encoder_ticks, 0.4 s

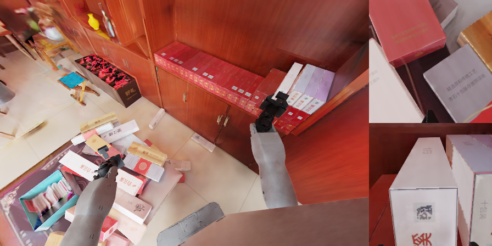R joints 12 -2 -28 110 -5 -6 -39, 427 -623 487, 43 -90 8, -90 -43 -1, 51. L joints 8 34 -31 -91 65 34 -41, 594 261 226, 60 7 -80, 12 -99 1, 0. Torso joints -307. Base. Head -26 55. Camera 180 28 998, 51 -25 -82, -44 -90 0
2179,2025,1735,3296,1991,1975,1608,51,2134,2434,1700,1011,2791,2439,1586,0,-307,0,0,2048,1751,2676

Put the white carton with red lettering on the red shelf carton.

2179,2040,1755,3325,2009,1956,1590,52,2134,2434,1700,1011,2791,2439,1586,0,-307,0,0,2048,1751,2677
